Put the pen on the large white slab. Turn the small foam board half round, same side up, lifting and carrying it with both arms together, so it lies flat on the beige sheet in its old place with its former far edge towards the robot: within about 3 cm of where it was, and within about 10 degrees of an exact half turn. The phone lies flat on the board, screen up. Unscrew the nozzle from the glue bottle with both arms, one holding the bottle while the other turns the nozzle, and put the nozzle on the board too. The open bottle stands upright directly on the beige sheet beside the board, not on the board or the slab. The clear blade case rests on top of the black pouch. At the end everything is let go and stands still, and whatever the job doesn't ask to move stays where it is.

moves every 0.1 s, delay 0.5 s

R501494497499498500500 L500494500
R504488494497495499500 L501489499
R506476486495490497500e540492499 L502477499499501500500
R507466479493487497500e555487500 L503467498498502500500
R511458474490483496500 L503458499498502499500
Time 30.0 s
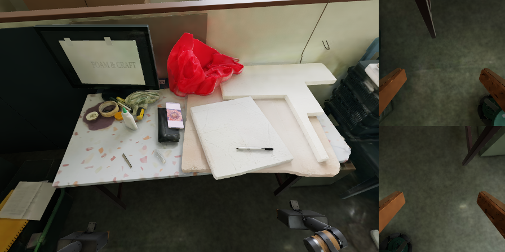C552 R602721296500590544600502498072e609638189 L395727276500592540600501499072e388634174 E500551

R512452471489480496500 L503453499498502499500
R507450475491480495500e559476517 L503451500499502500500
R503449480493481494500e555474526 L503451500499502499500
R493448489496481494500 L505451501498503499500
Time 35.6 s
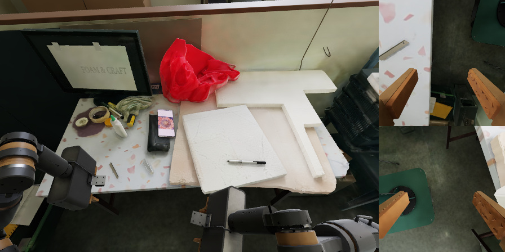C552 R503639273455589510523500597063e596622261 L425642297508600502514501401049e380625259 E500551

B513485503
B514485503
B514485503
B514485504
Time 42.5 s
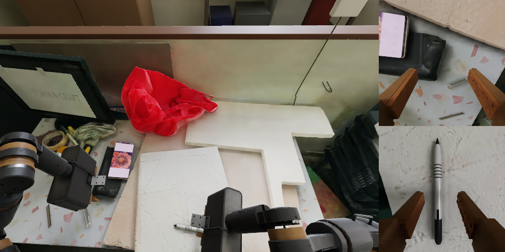C552 R503642271459591507517500599031e597620262 L424640295508600502515501401049e380624256 E500551

hold
hold
R500501500
R500502500
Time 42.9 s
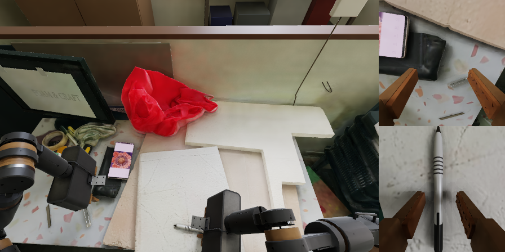C552 R504646271459591506516501599030e600619263 L424640295508600502515501401049e380624256 E500551

R500502500
R500502500
R500503500e502496505
R500503500e502496505
R501502501
R500502500
R500503500
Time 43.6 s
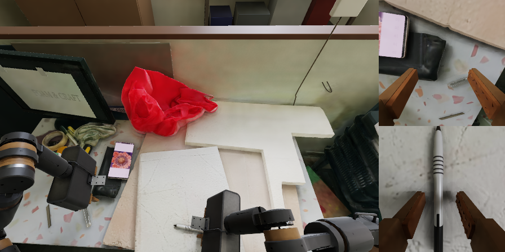C552 R504646271459591506516501599030e600619263 L424640295508600502515501401049e380624256 E500551

R500500500
R500500500
hold
hold
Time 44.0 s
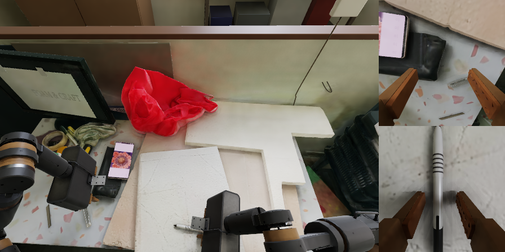C552 R504647271459591506516501599030e601619264 L424640295508600502515501401049e380624256 E500551

R500500500500500500477
R500499500500500500477
R500500500500500500487
hold
hold
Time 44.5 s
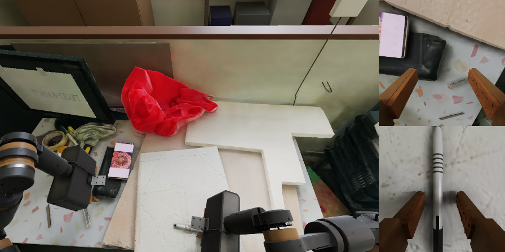C552 R503647271459591506516501599030e601619264 L424640295508600502515501401049e380624256 E500551

hold
R501497500
R501494500
R505490505500503500500
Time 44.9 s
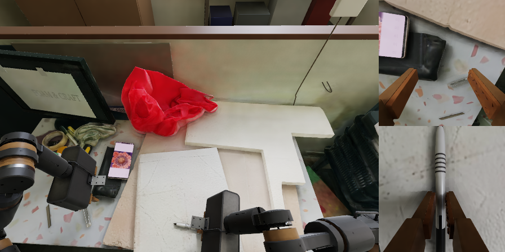C552 R503647271459591506516500599009e601619264 L424640295508600502515501401049e380624256 E500551

R510486509500505500500
R521487516500511500500
R530490523500518500500
R539495529500523500500e518511483
R545499533500527500500e519515477
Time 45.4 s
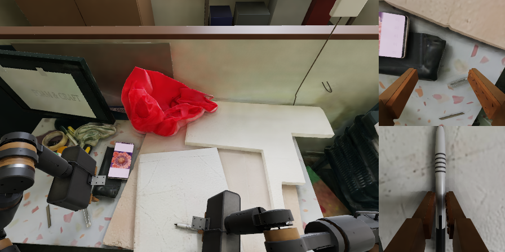C552 R504646271460591506517501599009e602619264 L424640295508600502515501401049e380624256 E500551

R546500533500528501500
R547500534500528501500
R548500534500528500500e508510481
R547499534500527499500e500511481
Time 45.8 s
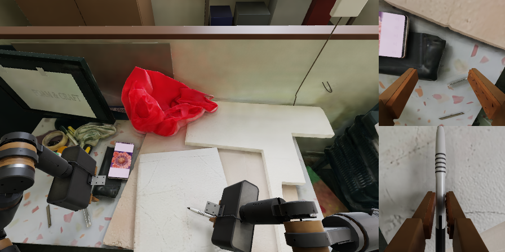C552 R515641280462591515538501593009e606619264 L424640295508600502516501401049e380624256 E500551

R545500533499528500500
R546500533500528501500
R546500532500526500500
R545500532500525500500e495504496
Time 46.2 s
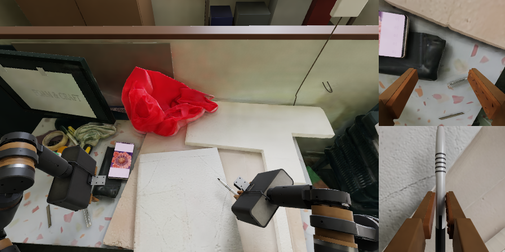C552 R536641295472591530573501568009e614623256 L424640295508600502515501401049e380624256 E500551

R539502529500518500500e494505494
R532506523499512500500
R525508518500507500500
R519510514
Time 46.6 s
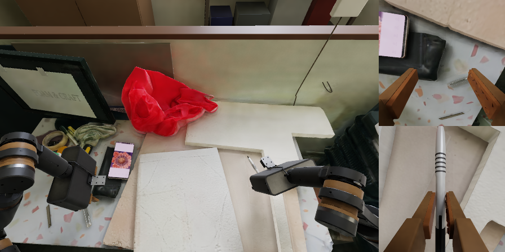C552 R556641310487591538595501531009e616625252 L424640295508600502515501401049e380624256 E500551

R513510508
R508508504e496505492
R503506502e491506493
R499504500
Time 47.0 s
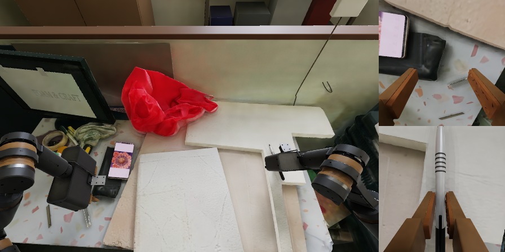C552 R572643322497592540600500507009e616626250 L424640295508600502515501401049e380624256 E500551

R500501500500500500515
R500500500500500500515
R500500500500500500508
hold
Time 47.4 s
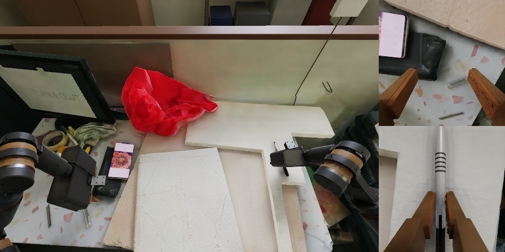C552 R577647326498591540600500505009e618627248 L424640295508600502515501401049e380624256 E500551

hold
hold
hold
hold
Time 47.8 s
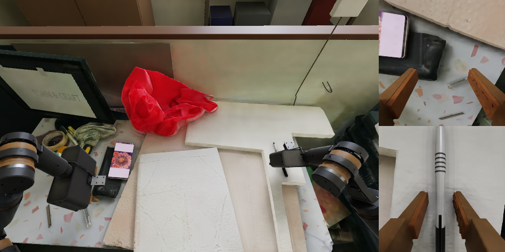C552 R577647326498592540600500505024e618627248 L424640295508600502515501401049e380624256 E500551

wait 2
R500497500 L502500499
R500494499 L503500499
R497490497500503501500 L507501498502500500500
R495488495499505502500 L511502497
R486490491498512503494e469504503 L514503496502500500500
R479492488497518505494e456506501 L516503496504500500500
R469497486496524507500 L516504495504500500500
R466502484495529508500 L516504495503500500500
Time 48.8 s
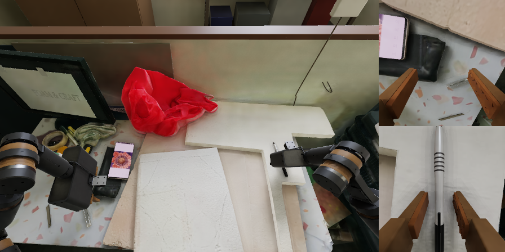C552 R577646325498592540600500504024e616627248 L426640295507600503516501401049e381624256 E500551

R462504483495529509492 L515503495503500500500
R463504483495530508492 L516503495503500500500
R463504482494530508500e445495486 L516503495503500500500e517508491
R462504482494530509500e445492483 L516503495503500500500e520509489
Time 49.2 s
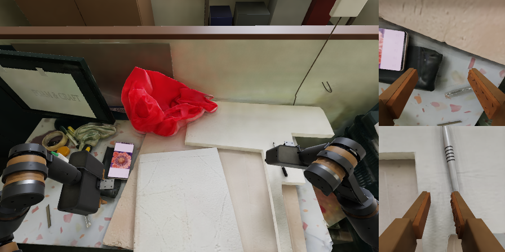C552 R571642321502593537598506481019e603628249 L432642293507599508516506402049e383626255 E500551

R462504482494530509495 L517504494503500500500
R463504482494530508495 L516504495503501500500
R467503484495526507500 L514503496503501500500
R471503486496523506500 L512502496503500500500e520508485
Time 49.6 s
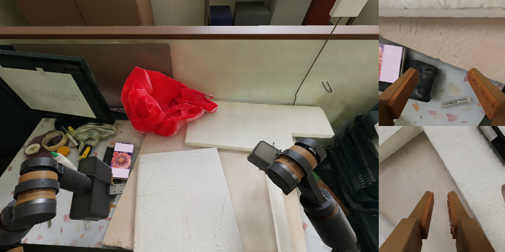C552 R556643314506596527577513437013e581628246 L438643292507599513517512402049e387627254 E500551

R480502490497516505500 L508502497e523509483
R487501493498509503500 L507502497
R494501497499504501500 L503501499
hold
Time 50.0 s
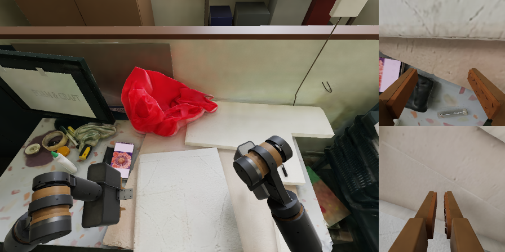C552 R541645306504599516537514408006e562624240 L445644290507598518516517403049e394630251 E500551

hold
hold
R499501498 L499502498
R499503495500500501500 L499504496
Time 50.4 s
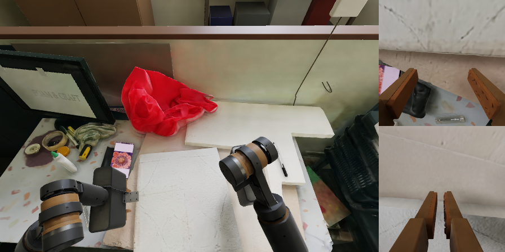C552 R534646302501599511516511402006e554621236 L449645289507598520516519403049e399632247 E500551

R499510495500500503500 L499510496501500501500e505507483
R499516496500501504500 L499515497e506509478
R499516497499501503500 L501516496
R499515498499500503500 L502515498
R496510499499500503500 L504509500e511504488
